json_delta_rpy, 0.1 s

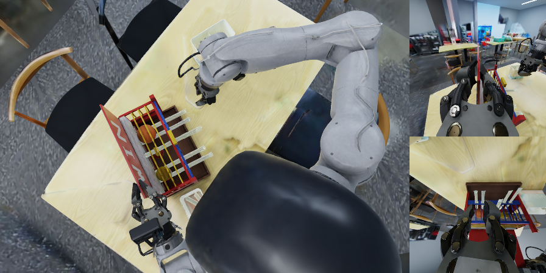R 375 -227 212, 9 19 -98, -90 44 0, 21. L 336 84 371, 88 -43 17, -44 -90 0, 5. Camera 196 -3 1179, 10 -13 -99, -80 -60 0

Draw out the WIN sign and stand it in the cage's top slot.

{"right": {"grip": 0.17}, "left": {"position": {"x": -0.2, "y": 0.1, "z": -4.1}, "grip": 0.00}}
